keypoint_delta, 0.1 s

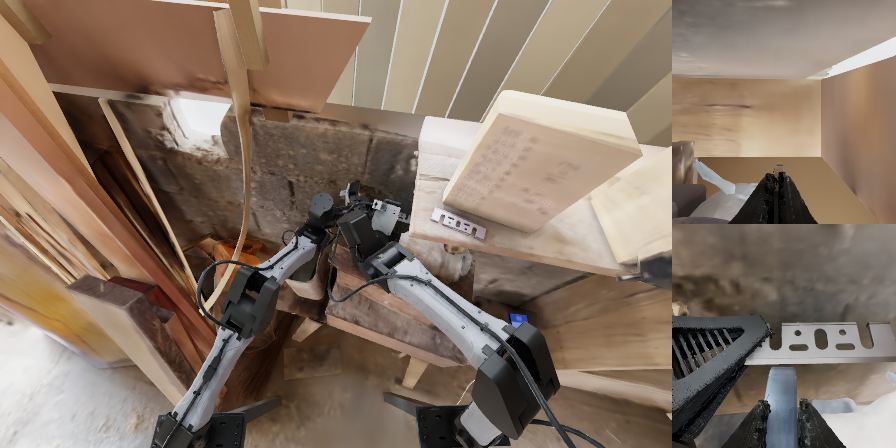R 136 614 354, 36 53 77, 92 -5 -39, 15. L 142 645 422, 98 -5 19, -5 -100 1, 4. Camera 785, 1 87 50, 100 -1 0

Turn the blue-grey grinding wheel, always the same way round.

R500501497505500498496501501 L498502501501505499501496499
